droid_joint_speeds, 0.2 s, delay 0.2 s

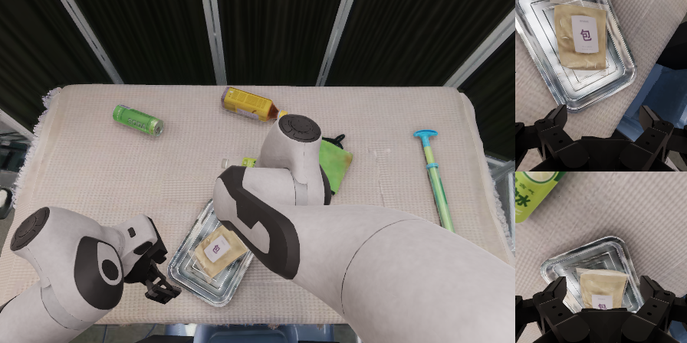R joints 21 6 4 -140 23 139 10, 404 -19 123, -18 21 -96, -75 -66 0, 85. L joints 23 -30 -30 -173 -49 126 40, 248 170 127, -14 -38 -92, -75 -56 35, 85. Camera 220 -25 861, 36 1 -93, 3 -100 1

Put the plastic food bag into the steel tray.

done
